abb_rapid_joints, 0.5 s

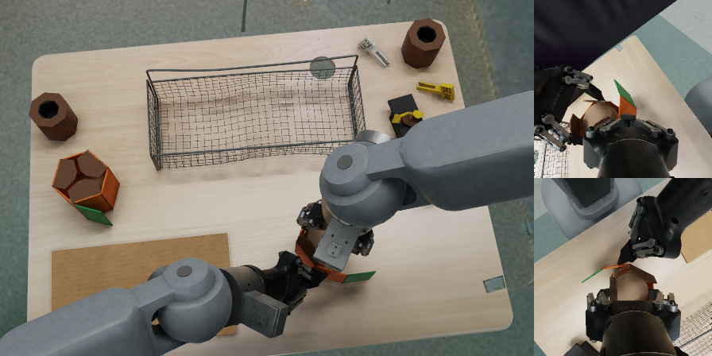R joints 18 63 -95 108 -4 -24 -51, 329 -77 91, 3 5 -100, 53 85 6, 70. L joints 48 -46 42 -112 21 21 30, 278 -64 73, 18 -65 -73, -82 31 -48, 0. Camera 100 46 1077, 33 -4 -94, -11 -99 0
T_ROB_R: MoveAbsJ [17.8,62.5,-94.8,108.3,-3.6,-23.8,-50.7], vmax, fine, tool0;
T_ROB_R: g_MoveTo 70.3;
T_ROB_L: MoveAbsJ [48.2,-46.3,41.6,-112.0,20.7,20.6,30.2], vmax, fine, tool0;
T_ROB_L: g_MoveTo 0.0;

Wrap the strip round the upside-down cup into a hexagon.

T_ROB_R: MoveAbsJ [17.2,62.1,-93.9,108.4,-4.3,-23.6,-51.5], vmax, fine, tool0;
T_ROB_R: g_MoveTo 54.8;
T_ROB_L: MoveAbsJ [52.0,-46.5,39.2,-113.7,21.8,24.2,28.8], vmax, fine, tool0;
